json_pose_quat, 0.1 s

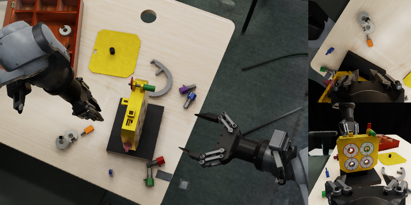R 418 81 117, 5 93 -36, 100 -5 0, 90. L 379 295 101, 9 -35 -93, 75 64 -17, 28. Camera 108 33 1015, 35 15 -92, 40 -92 0
{"right": {"position": [0.418, 0.081, 0.117], "rotation": [0.391, -0.597, -0.568, -0.410], "gripper": 0.090}, "left": {"position": [0.379, 0.295, 0.101], "rotation": [0.113, 0.397, 0.899, -0.147], "gripper": 0.028}}

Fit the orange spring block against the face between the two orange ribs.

{"left": {"position": [0.377, 0.305, 0.095], "rotation": [0.046, 0.363, 0.926, -0.092], "gripper": 0.029}}
